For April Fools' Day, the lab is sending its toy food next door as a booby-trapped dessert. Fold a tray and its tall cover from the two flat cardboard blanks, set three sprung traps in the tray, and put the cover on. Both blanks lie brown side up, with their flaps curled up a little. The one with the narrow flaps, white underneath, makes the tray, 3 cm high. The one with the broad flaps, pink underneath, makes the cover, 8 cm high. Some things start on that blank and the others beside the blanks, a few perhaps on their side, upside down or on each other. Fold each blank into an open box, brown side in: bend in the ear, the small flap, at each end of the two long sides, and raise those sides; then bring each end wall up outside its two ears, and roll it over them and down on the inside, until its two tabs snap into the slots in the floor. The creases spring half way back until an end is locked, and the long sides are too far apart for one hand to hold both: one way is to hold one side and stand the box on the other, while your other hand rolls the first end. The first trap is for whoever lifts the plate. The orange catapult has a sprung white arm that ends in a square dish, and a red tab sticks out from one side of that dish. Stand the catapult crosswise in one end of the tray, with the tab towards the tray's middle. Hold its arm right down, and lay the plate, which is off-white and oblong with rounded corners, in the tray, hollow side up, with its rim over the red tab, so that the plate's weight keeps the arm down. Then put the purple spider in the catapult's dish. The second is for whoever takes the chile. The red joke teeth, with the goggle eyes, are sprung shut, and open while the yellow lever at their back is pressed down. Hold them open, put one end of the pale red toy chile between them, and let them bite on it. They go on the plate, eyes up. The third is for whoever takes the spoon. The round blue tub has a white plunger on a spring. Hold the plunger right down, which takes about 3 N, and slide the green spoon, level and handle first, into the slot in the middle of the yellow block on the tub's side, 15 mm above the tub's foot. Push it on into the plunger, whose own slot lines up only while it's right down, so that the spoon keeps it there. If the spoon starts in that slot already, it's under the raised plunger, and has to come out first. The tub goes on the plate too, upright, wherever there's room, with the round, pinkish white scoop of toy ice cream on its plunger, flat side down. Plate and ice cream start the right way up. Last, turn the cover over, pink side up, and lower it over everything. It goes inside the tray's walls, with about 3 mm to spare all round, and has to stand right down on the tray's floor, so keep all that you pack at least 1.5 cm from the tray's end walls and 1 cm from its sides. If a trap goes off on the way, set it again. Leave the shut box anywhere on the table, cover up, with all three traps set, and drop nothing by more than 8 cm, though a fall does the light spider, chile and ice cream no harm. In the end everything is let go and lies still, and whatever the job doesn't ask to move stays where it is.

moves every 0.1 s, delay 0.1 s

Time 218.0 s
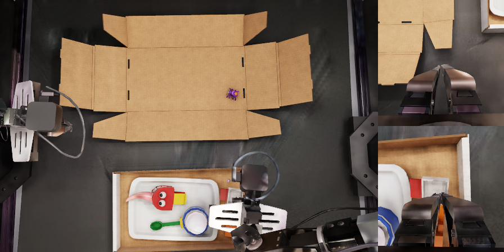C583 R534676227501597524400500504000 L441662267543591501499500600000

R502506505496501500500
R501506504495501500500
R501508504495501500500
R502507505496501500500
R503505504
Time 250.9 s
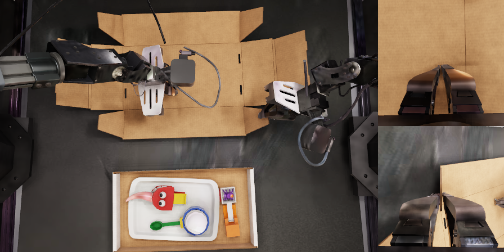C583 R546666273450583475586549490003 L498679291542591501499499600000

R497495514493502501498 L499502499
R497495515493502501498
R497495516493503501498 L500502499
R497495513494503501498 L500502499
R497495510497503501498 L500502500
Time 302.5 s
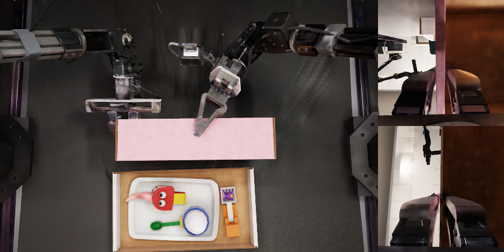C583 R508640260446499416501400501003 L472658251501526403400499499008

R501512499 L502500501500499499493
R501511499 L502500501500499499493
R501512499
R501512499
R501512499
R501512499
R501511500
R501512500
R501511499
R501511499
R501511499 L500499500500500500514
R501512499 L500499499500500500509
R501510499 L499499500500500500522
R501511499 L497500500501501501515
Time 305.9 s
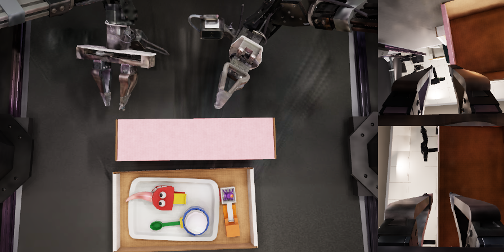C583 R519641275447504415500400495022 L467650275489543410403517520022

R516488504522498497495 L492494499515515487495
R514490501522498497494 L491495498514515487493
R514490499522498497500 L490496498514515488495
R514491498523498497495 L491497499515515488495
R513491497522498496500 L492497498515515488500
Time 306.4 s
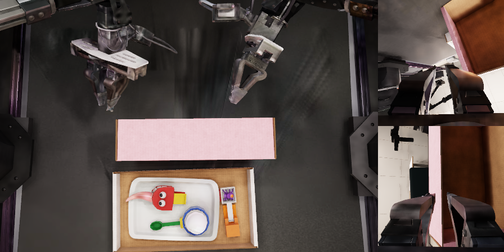C583 R526637276451534420499408462014 L464647274482563425415529544012

R508494497514499497500 L495498498511510492500
R507495496513499498500 L496498498510509493500
R507496497513499498500 L496500498510509494500
R507496496513499498500 L496500498510509494500
R504498497508499498500 L498500499507506496500
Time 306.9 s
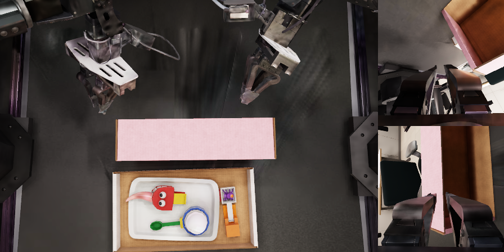C583 R530634275453554430498420440012 L461646273481577439427530561010

R504499498508499498500 L497500499506506496500
R504498498509499498500 L497500499507507495500
R505497496511499498500 L497500497509508494500
R505497496510499498500 L498500498509507495500
R503499498506500498500 L499501499506505497500
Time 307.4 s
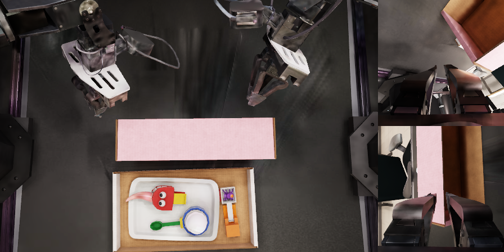C583 R533632275456565438498430429012 L460645272482584449435529570010

L500501500503503499500
L500502502
L500502501
R498501499 L501502502
L501502502
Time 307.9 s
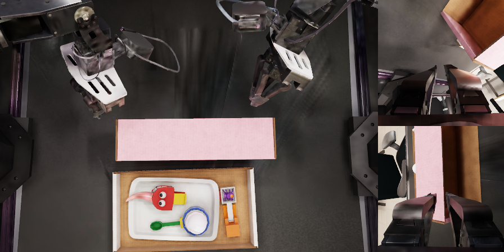C583 R533632274457568441497433426012 L460644272482586452437528573010

L501502501
L501502500
hold
hold
R505499498508499499495 L499500498505505497500
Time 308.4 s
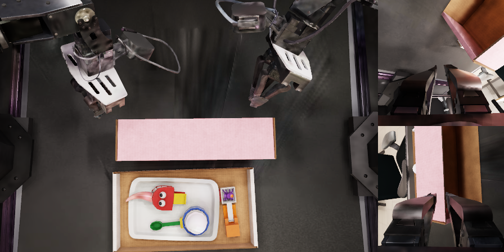C583 R533632274457568441497433426012 L460645272482586453438527574010

R510498496516498498495 L497499495511510493500
R513496493522497498500 L497496491515513490500
R514496492523497497500 L497496490516513489500
R515499492523498497500 L497497490517513490491
R515501492523498497500 L497497490517513490491
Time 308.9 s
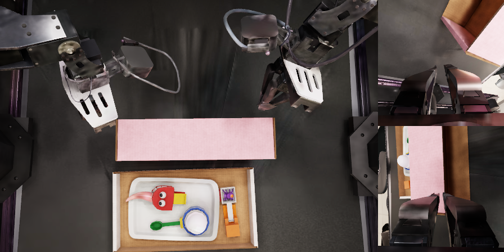C583 R537631272460582458497453412004 L459644269485595472453519586006

R515504490523498497496 L498498489517513490500
R516506490524498497500 L499498489517512490500
R516508488524498497500 L499498489518511491500
R516510487524498497500 L500498489518511491500
R516511487524498497500 L500499489518511491500
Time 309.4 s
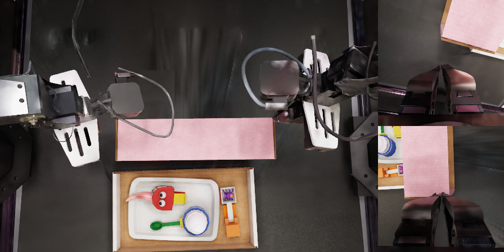C583 R544633266464592487498486401000 L459643263496600500473499596000

R516512487524498497500 L501500490518511491500
R515512488524497497500 L501501490519511491500
R514511489525497497500 L501502490519511491500
R513512490525497497500 L502503491519512492500
R512514491526497496500 L503504492520511492500
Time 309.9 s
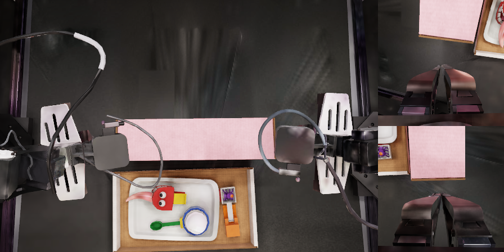C583 R552638259468593518500519402000 L460642258511596526489475596000

R508515493526498497500 L503506493521510493500
R506517495526498498500 L504507494521510493500
R503519498526498498500 L505511495522509494500
R500520500526497499500 L504515497523507495500
R497522502526498499500 L505519499524506496500
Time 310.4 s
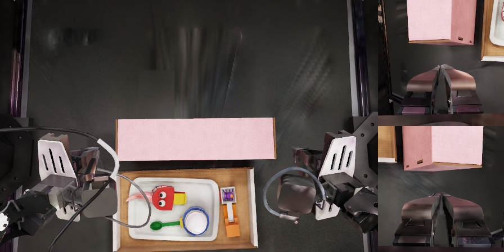C583 R556645254469582548502551414000 L461645254526582551498448585000

R495523503526498500500 L506521501525504497500
R494522504524498500500 L506522503524503498500
R493520504521497500500 L505520504521502498500
R494516504518498501500 L505518504517501499500
R495509504512499501500 L503511504511500499500
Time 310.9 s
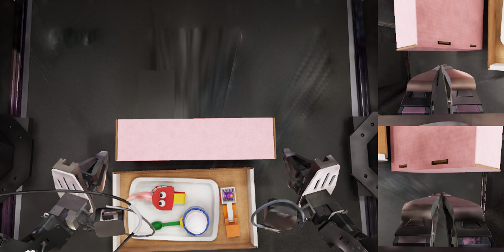C583 R554654254468563571503576434000 L464653253532562572501424565000

R496507503510499501500 L502509505510500499500
R497507504510499501500 L502508504509500499500
R496507503510499501500 L502509503509500499500
R496507503510499501500 L501508504509499499500
R495506503509499501500 L502508503509500498500
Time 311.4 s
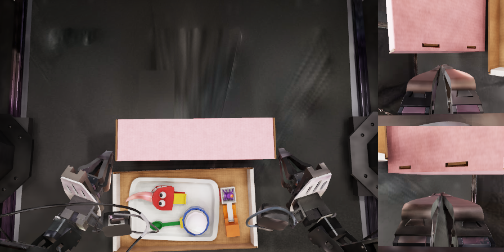C583 R554658255467553578503583445000 L465658253532552579502416554000

R495506502509498501500 L503507503508500498500
R495503501507499502500 L503505502506500498500
R495501499504499502500 L502501501504499498500
R496499500502499502500 L502499501
R496498500 L502499500
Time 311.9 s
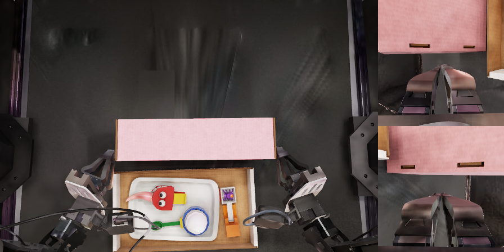C583 R554661255467546582503588452000 L465660254532545583502412547000

R496498500
R496498500 L502499501
R497498500 L502499500
R498499500
hold
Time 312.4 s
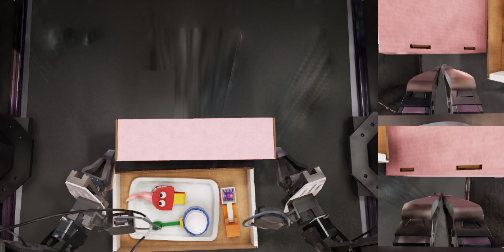C583 R553660255465545582502588453000 L465660254532544584501411546000

hold
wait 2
R494500500 L506500500
R489501501 L512500500
R487500501 L512500500
R489501503 L510501502
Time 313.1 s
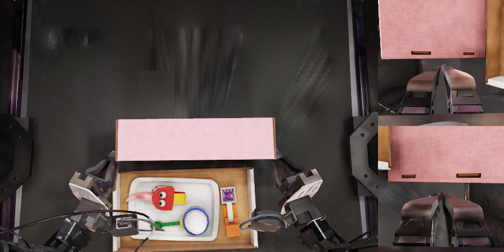C583 R550660254464545582502588453000 L468660253533544584500411546000

R491500503 L509501502
R492500503 L509500501
R492500503 L509500501
R490500502 L510500501
R488500502 L512500501
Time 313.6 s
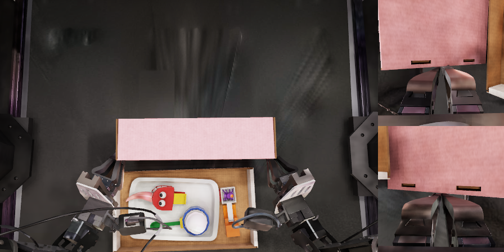C583 R548660255466544583502589454000 L470660254532543584499411546000

R489500502 L512500500
R488499501 L512499500
R488498501 L512499499499503500500
R488498501 L512499499499504500500
R488498501 L512499499499504500500
R488498501 L512499499499503499500
R488498501 L512499498499503500500
R488498501 L512499499499503500500
R488494501498498502500 L512495499498503499500
R488490502497498502500 L512491499497504499500
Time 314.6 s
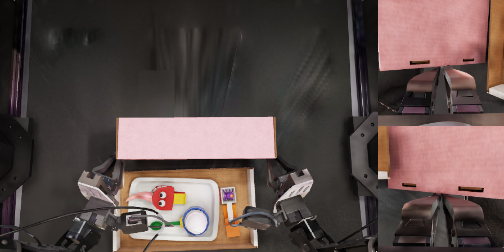C583 R548661255467544584503589454000 L470660254530543585499411545000

R488486503494499503500 L512487500494504499500
R488482504491498503500 L512482501490503498500
R487482503489497504500 L512484501489503498500
R486484502488496505500 L511487502489504498500
R486486503488496505500 L510490503488504498500
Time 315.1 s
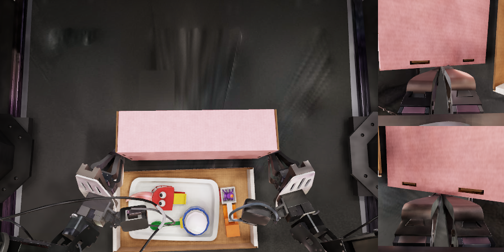C583 R548658257471553579504584445000 L470657256528552581499416554000

R486486504487496505500 L511491502487505498500
R486486505487496505500 L511491503487505498500
R486486505487496506500 L511492502487505498500
R486487505487496506500 L511492502487505498500
R486487505486496506500 L510493502487505498500
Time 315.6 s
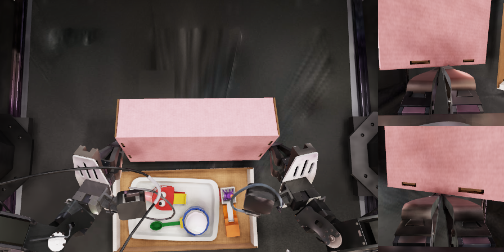C583 R548657260471567569503572431000 L470655259527566570498428569000

R486488504486495506500 L511493502486506497500
R486488505486496506500 L511492501486506497500
R486489505487496506500 L511493501487505497500
R486489505487496506500 L511494500487505497500
R485489504487496506500 L511494499486505496500
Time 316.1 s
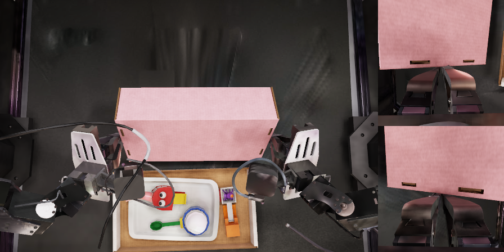C583 R548656263471579554503557418000 L470654262527578556496443582000

R486490504486497506500 L511495499486505496500
R485490504486497506500 L511494499486505496500
R485490504486497507500 L510495500486505496500
R484490505486498508500 L510496500486504496500
R484489505486499508500 L510496501486503496500
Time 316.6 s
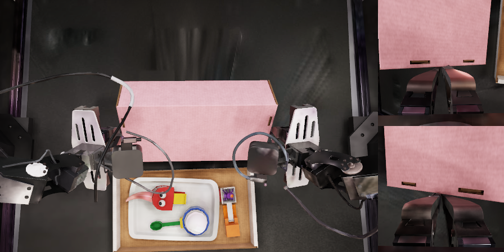C583 R548656266472588538504540409000 L471654265528588540497460591000

R484489505486499508500 L510497500486503496500
R484490504486499507500 L510497501486503496500
R484491505486500507500 L510496501486502495500
R485491505486500508500 L511495502486501494500
R484491507486500508500 L511496501486501495500
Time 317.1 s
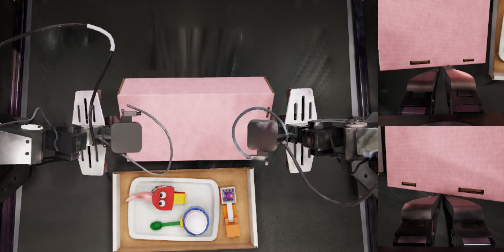C583 R548657268472594519505521402000 L470656267528594521497479598000

R485492508486501507500 L511495502487501495500
R486493508487502506500 L511496502487501495500
R486496508487502506500 L513496503487500494500
R487497507487502506500 L513497503486500494500
R487497508487502506500 L513498503486500495500
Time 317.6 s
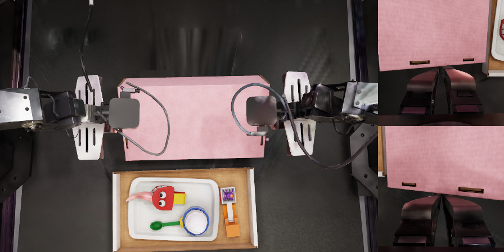C583 R547658270471596500506502400000 L469657269529596502497498600000

R487497508487502505500 L513498503487500495500
R486497509487502505500 L513499502487500496500
R487498509487503505500 L513499503487500496500
R487498508487503505500 L513498503487499495500
R486498508487503506500 L512499503487499495500
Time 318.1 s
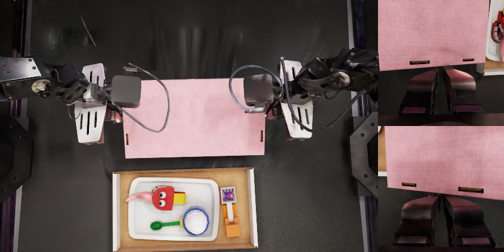C583 R547660272472594481505482402000 L469660271530594483497518598000

R486499508487502506500 L512500502487499495500
R487500508488503505500 L512500502487499495500
R486499508488503505500 L513500502487499495500
R487501507489502505500 L513501501489500495500
R486500507491502506500 L512501501491500495500
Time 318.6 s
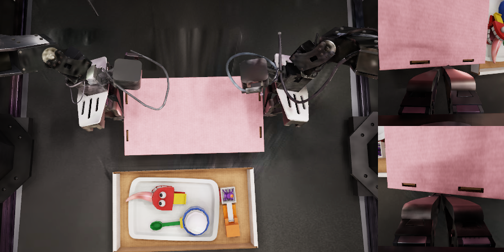C583 R547664274473589463504463407000 L469663272531589466496537593000

R486501506493503505500 L512501501493500495500
R487499506495503505500 L513500501494499495500
R487500506496503505500 L513500501496499495500
R487500506497502506500 L513501501497500495500
R487499505499502505500 L513498499498500495500
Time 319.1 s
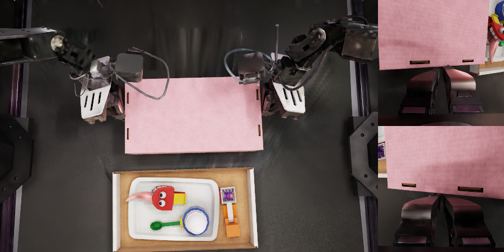C583 R547667274473585455504454411000 L469667273532585457495546589000

R486496505500502505500 L513497500500500495500
R487495505501503505500 L512496500501500496500
R487495505501502505500 L512496500501500496500
R487495505501502505500 L513495500501500495500
R487495505501502505500 L513495500501500495500
R487495505501503505500 L513495500501500495500
R487494505501503505500 L513496500501500495500
R487495505501503505500 L513495500501500495500
R487480505501503505500 L513481500501500495500
R486465504501503505500 L513466500501500496500
R487452505502502506500 L513453500501500495500
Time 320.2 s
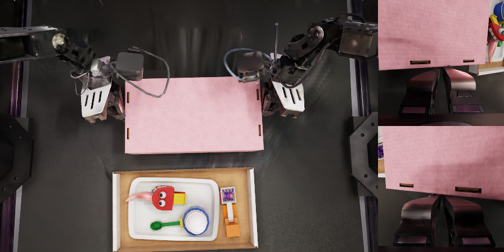C583 R547666274473584453502452412000 L469666273531584456494548588000

R486446505502501507500 L513447499501501494500
R486446503502501507500 L512446496501501494500
R486446501502501507500 L512446496502501494500
R485449490502501507500 L511450485502501493500
R484453479502500507500 L510454474501502493500
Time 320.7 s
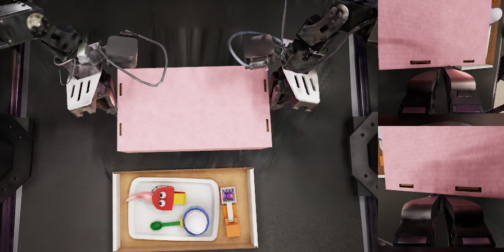C583 R547649275472584454501452412000 L469648273531585456493548588000

R483465466501499506500 L509466463501502494500
R481475459501499507500 L508476456500502494500
R481482468501500507500 L508484464500502494500
R481488465500500507500 L508489461499502493500
R480490464500501508500 L508492459499500493500
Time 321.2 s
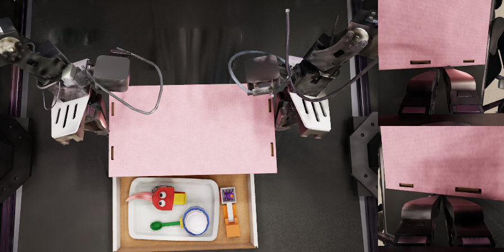C583 R546640262474585455502454411000 L468639260530585457494546588000

R482490470500501508500 L509493464499500493500
R481489468499502508500 L508492462499501494500
R479489465499504508500 L508492460499500494500
R480489471499503508500 L508492465499500494500
R480489470499503508500 L508493464499500493500
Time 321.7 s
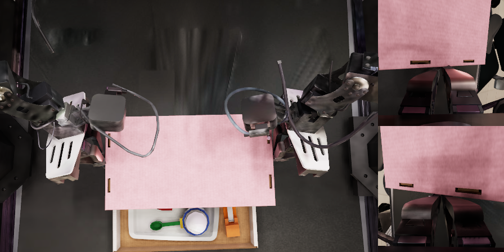C583 R545640247476586455504454411000 L467639245530585458494546589000

R479490470499504508500 L508493462499499493500
R480490475499504508500 L508493468499500493500
R480489473499504508500 L508493467499500494500
R479489471499505508500 L508494466500498494500
R480489477499504508500 L509493471500499494500
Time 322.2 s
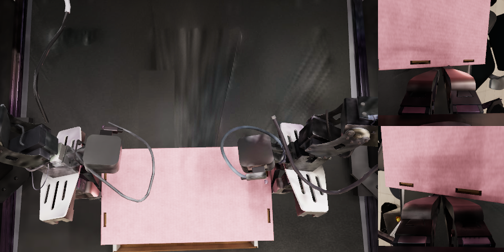C583 R544640232476586454504454412000 L466639231530585457494546588000

R480496481500504508500 L509499475500500493500
R480502485500505508500 L509506480499498494500
R481502490499505507500 L510505485499498494500
R482507499499505506500 L512507493500499494500
R483509506499505506500 L512511499500498495500
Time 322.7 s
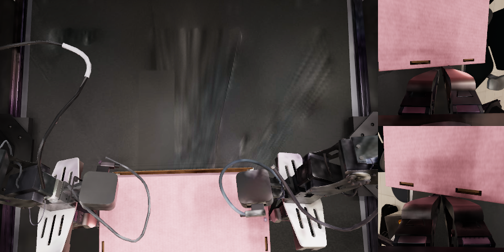C583 R543642221475585454506454412000 L465642220531585457496546589000

R483509507499505506500 L512512502500498495500
R483503507499505506500 L512506502499499495500
R483501508500505506500 L512505502499499495500
R483502509500505506500 L513504503500498495500
R484503508499505506500 L513504504500497495500
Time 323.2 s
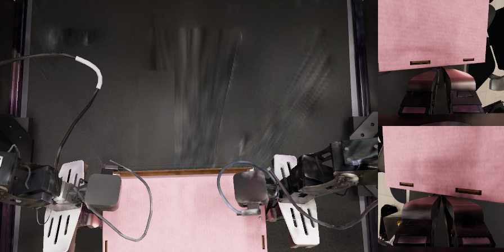C583 R543648221475585454506454412000 L465647219530585457496546588000

R483503509499505506500 L513504503500498495500
R483502509500505506500 L513504503500498495500
R483501509500505506500 L513504503500499494500
R483498509500505507500 L512501503500499494500
R483496509499505507500 L512498503499498495500
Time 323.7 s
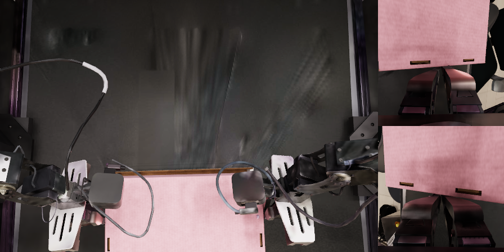C583 R543651221475585454506454412000 L465651219530585457496546589000

R483494509499505506500 L513496503499498495500
R484494509499505506500 L512497503500498495500
R483493510500506506500 L513496504500498495500
R483493510500505506500 L513496504500498495500
R484493510500505506500 L513495504500498495500
R483492510500505506500 L512495504500498495500
R484493509500505506500 L513495504500498495500
R483493510500505506500 L513495504500498495500
R482494511500505506500 L511497505500498495500
R481495513500505506500 L510498506500498494500
R481499513500505506500 L510503505500497495500
